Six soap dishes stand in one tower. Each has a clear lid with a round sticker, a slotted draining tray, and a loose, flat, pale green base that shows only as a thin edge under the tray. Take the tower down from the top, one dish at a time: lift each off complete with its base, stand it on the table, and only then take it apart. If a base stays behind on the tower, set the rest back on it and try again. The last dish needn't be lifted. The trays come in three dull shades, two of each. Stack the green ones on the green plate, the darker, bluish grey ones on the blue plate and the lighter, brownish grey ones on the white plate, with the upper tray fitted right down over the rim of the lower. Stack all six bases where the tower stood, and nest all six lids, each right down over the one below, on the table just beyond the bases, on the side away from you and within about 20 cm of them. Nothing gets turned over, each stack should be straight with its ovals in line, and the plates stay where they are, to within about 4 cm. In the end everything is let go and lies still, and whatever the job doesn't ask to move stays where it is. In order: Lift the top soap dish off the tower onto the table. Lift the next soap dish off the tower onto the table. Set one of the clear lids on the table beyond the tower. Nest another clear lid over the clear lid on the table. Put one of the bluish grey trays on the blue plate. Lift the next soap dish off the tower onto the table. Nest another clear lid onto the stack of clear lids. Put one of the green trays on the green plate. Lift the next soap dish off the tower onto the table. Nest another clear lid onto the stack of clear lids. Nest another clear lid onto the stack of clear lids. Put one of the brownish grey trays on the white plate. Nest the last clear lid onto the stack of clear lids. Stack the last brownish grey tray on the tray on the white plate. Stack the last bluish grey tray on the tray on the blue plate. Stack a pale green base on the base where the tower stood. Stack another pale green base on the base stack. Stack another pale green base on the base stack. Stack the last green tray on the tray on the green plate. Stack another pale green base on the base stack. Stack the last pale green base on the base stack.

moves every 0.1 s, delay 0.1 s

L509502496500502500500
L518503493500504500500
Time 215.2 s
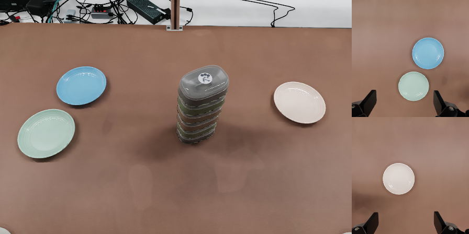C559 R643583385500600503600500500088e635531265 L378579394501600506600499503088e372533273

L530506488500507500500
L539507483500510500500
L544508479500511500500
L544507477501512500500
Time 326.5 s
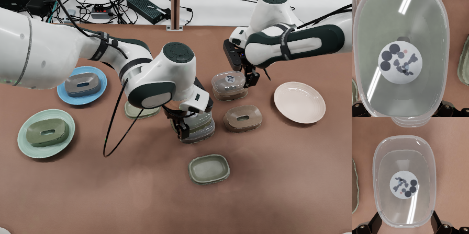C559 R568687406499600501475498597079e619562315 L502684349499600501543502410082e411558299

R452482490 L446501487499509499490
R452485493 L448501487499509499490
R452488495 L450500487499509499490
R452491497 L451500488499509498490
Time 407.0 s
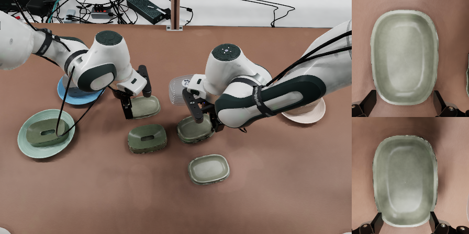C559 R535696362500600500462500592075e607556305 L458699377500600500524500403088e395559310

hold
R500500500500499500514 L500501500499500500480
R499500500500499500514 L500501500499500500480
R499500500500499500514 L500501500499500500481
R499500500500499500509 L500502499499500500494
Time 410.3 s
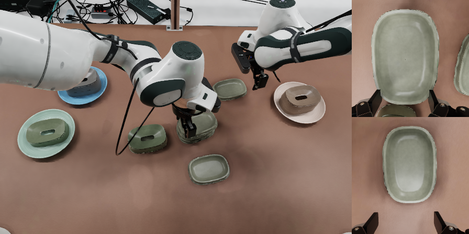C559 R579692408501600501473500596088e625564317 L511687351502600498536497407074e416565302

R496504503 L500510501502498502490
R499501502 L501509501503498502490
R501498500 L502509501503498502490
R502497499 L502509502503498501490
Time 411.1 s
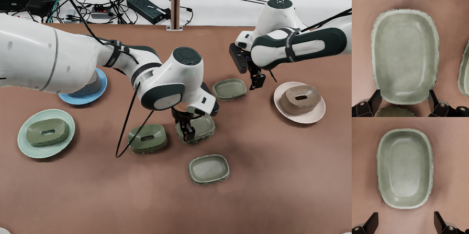C559 R577694410500600500472500596088e624566318 L510692350500600496537497407074e417567303

R502497498 L504501503504498500490
R502497498 L504501504504498500490
R502497498 L503500503503499501490
R502498497
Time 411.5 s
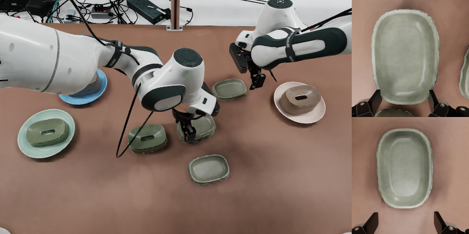C559 R577693410500600500472500596088e624566318 L511692351500600499538499408074e418567303

R501499497
R501500496
R501501497
R501501497 L498500500
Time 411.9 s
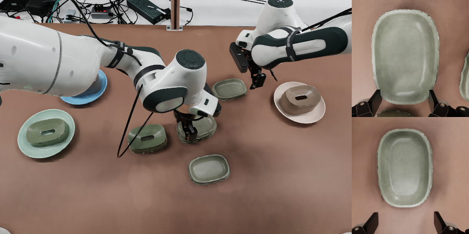C559 R577693410500600500472500596088e624566318 L511692351500600500538500408074e419567302

hold
hold
hold
hold
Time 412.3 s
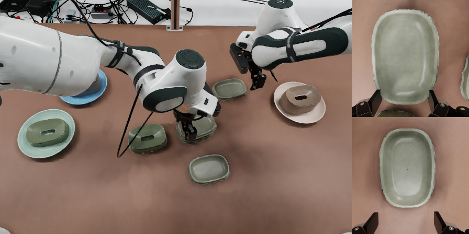C559 R577693409500600500472500596088e624565318 L511692351500600500538500408074e419567302

hold
hold
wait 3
L500500499500500499514
L500500499500500499514
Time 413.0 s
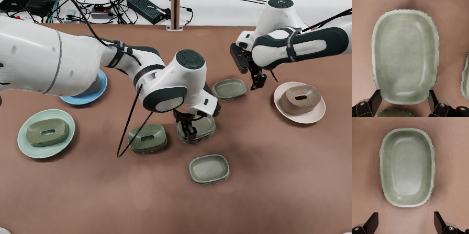C559 R577693409500600500472500596088e624565318 L511692351499600500538500408074e419567302

L500500500500500499514
L500500500500500499510
hold
hold
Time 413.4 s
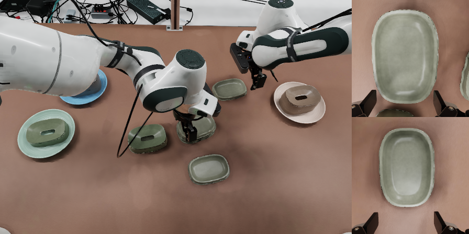C559 R577693409500600500472500596088e624565318 L511692351499600500538500408088e419567302

hold
hold
hold
hold
hold
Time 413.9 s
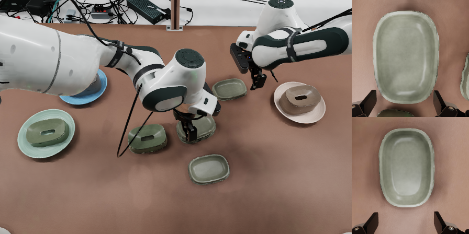C559 R577693409500600500472500596088e624565318 L511691352500600500539500408088e418567302

hold
hold
L492496496
L484491493
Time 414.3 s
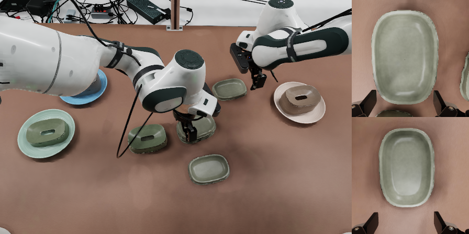C559 R577693409500600500472500596088e624565318 L511692351500600500538500408088e418567302

L475483491
L466475490500501501500
L457474489500503501500
L451476488500504501500
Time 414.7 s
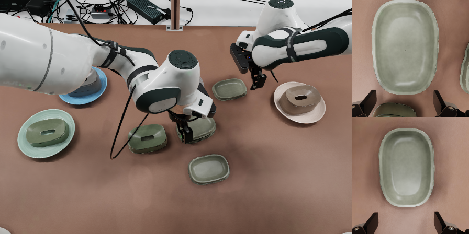C559 R577693409500600500472500596088e624565318 L507690350500600499538499408088e415563302

L447482487500505501500
L446488486500506500500
L447491486500506500500
L448493486500506500500
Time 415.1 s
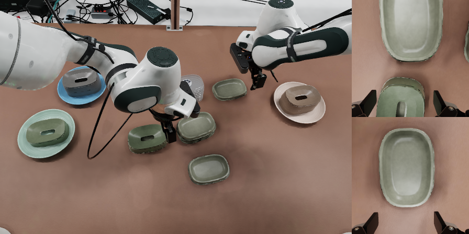C559 R577693409500600500472500596088e624565318 L493687348500600500534500406088e407555299

L449493486499505500500
L450493486499505500500
L451494487499505499500
L455494487499504499500
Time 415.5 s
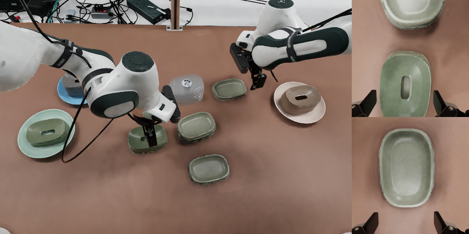C559 R577693409500600500472500596088e624565318 L479688345499600500528500404088e401549296

L464494489499503499500
L470493491
L476493492500502499500
L480493493
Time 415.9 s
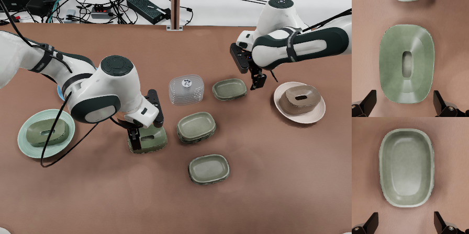C559 R577693409500600500472500596088e624565318 L468689343499600500525500403088e396545293

L483493494500502499500
L487493496
L489492497
L490492498
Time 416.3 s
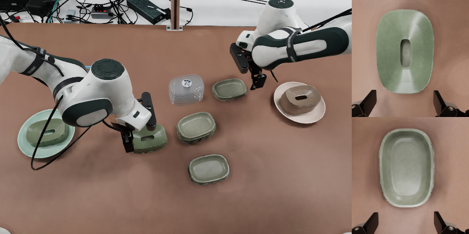C559 R577693409500600500472500596088e624565318 L464690341499600500523500403088e394544291

L489492498499501499500
L488493498
L489493498
L492492499
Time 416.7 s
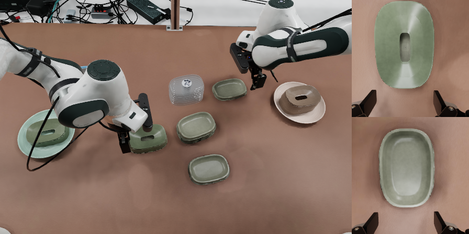C559 R577693409500600500472500596088e624565318 L461691341499600500522500402088e394543291

L495491499
L498490499
L499490499
L499490499
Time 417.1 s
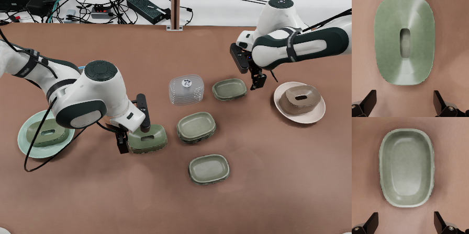C559 R577693409500600500472500596088e624565318 L460691341499600499522500402088e393543290

L498491500
L497493500
L498497500
hold
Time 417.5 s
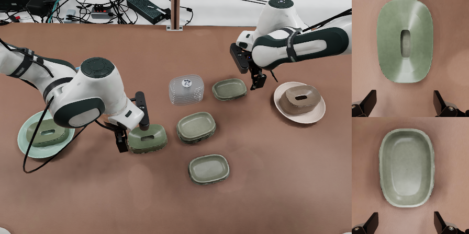C559 R577693409500600500472500596088e624565318 L460688341500600500522500402088e392541289

hold
L500503500
L500502500
L501502501
L501502501
L501502501
L501502501
L501502500
L502502500
L502502500
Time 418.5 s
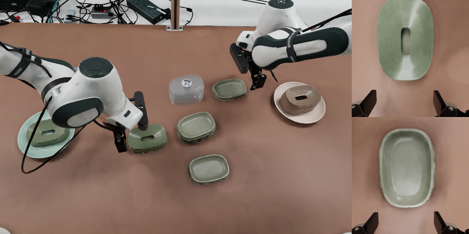C559 R577693409500600500472500596088e624565318 L459688340500600499522500402088e392541288

L502502501
L502501501
L502501501
L502501501
L503500501
L502500501
L502500501
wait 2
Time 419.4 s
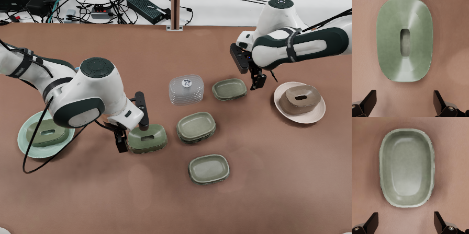C559 R577693409500600500472500596088e624565318 L460689341500600499522499402088e393542289

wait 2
R498508503 L500508501
R495516506 L501517502
R493520504 L503524503
R491521502 L505527504
R489516501 L509525505
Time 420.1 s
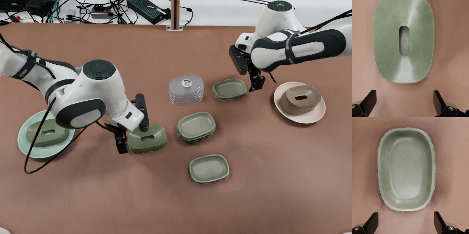C559 R577696409499600500473500596088e624567319 L459692340499600498522498402088e394543291

R487509501 L511520505502498499500
R487503501 L510512505503498499500
R488500501 L508506505503498499500
R492499501 L505501504503499499500
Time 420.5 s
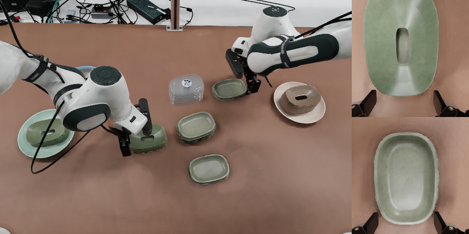C559 R573700408498600499472500596088e623569320 L461698340499600497521497402088e396547295

R496499502 L503499504503499499500
R499500503 L505499504503499499500
R500500503 L507500505503499499500
R501500503 L508500504503499499500
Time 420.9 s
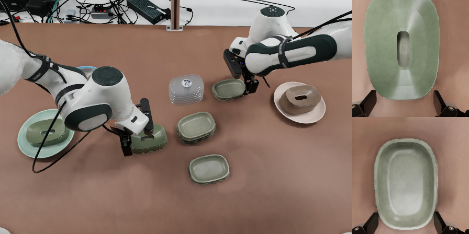C559 R572700407498600499472500596088e622569320 L462698341499600497522498402088e397547296

R501500503 L510501503
R501500503 L511502503
R501500502 L508502502
R502501502 L506502502
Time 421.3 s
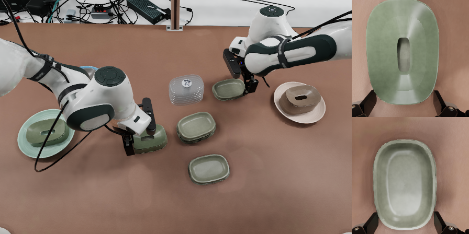C559 R571699408498600500473499596088e622569320 L464698342499600498522499402088e397547296

R503501501 L503502502
R503501500 L501502502
R503501500 L501501502
L501501502
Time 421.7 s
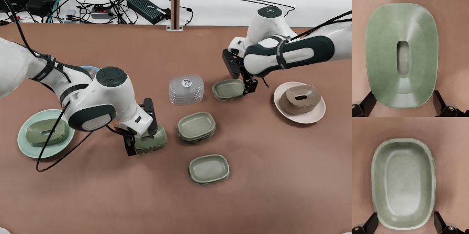C559 R571700408500600501472499596088e621570320 L465698342499600499522499402088e398548296

L502501502
L502501501
hold
hold
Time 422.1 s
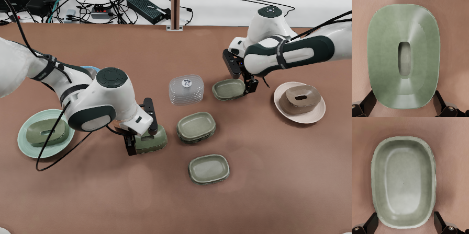C559 R572700408500600500473500596088e621570320 L465698342500600500522500403088e398548296

hold
hold
hold
R499499499499500500480 L499499500500500500482
R499499499499500500480 L499499500500500500482
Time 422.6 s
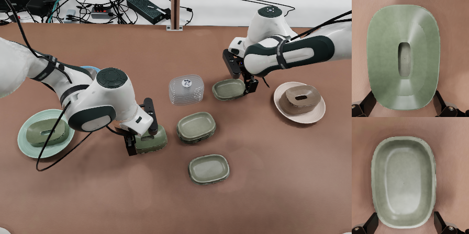C559 R572700408500600500473500596088e621570320 L465698342500600500522500403088e398548296

R499499500500500500481 L499500500500500500483
R498500500500499500494 L499500500500500500487
R499492498500499500494 L498490499500500500487
R500482497500500500494 L497480498500500500487
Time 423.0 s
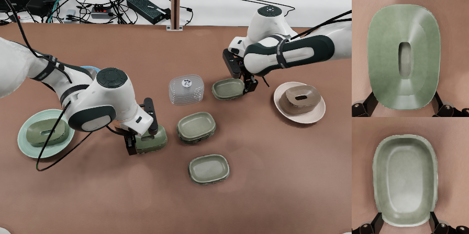C559 R572699408500600500473500596074e621570320 L466698342500600500522500403083e398548296

R501473489500499500466 L493467498
R502465481 L488455497
R503464467 L473455497
R505466455499498500490 L458460495
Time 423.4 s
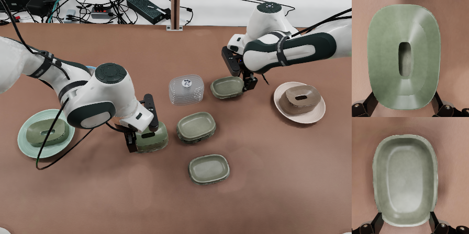C559 R570695408500600501471500596074e621567319 L466693344501600501523501403083e396546294

R504471446 L445470493
R502474442499499501490 L439478490
R495478444500499501490 L438482489
R489480447 L441484489
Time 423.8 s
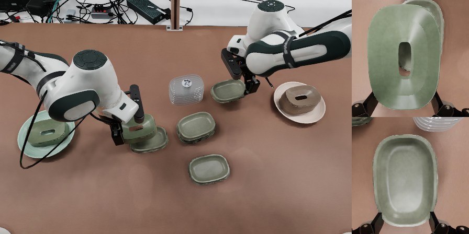C559 R568688397502600499468501595074e621559312 L454686346500600501524501403083e390540287

R482483451500499502490 L443484490
R478484455 L445485491
R473486459501499502490 L445485491
R470488462 L445486492
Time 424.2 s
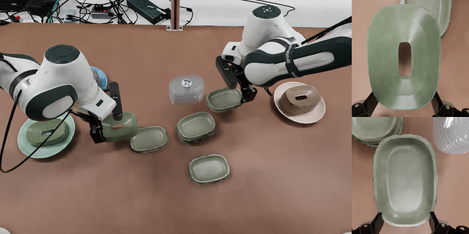C559 R562685385502600499466502594074e620553307 L439684346499600499524499403083e385536281

R469489463501499502490 L445487493
R469489465 L444488494
R469489466501499502490 L445489494
R470490467 L445490494
